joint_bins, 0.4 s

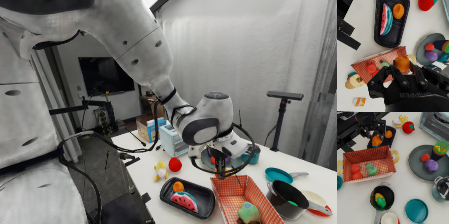R joints 13 0 -16 -148 17 160 34, 501 -24 186, 22 9 -97, 76 61 23, 46. Camera 110 -280 590, 52 80 -29, 82 -56 -9

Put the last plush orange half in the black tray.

135 132 135 126 117 123 114 16
